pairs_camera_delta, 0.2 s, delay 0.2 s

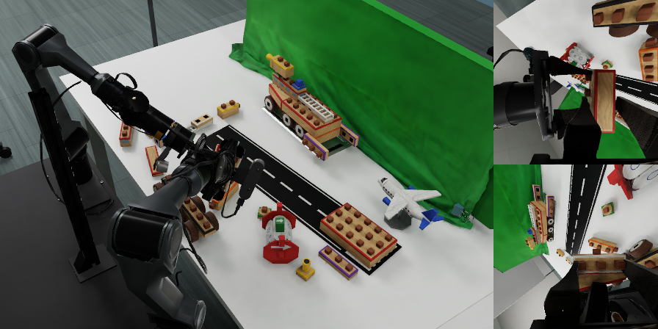R -44 17 1205, 16 7 98, -43 90 1, 77. L -75 -6 1226, 83 54 16, -14 -8 99, 52. Camera 994, 0 -74 -67

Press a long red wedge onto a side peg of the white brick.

R: rotation rx=+0.0 ry=+0.0 rz=+0.1 grip=-42 | L: position x=-20 y=-15 z=-2 rotation rx=+0.2 ry=-1.0 rz=-0.5 grip=+1
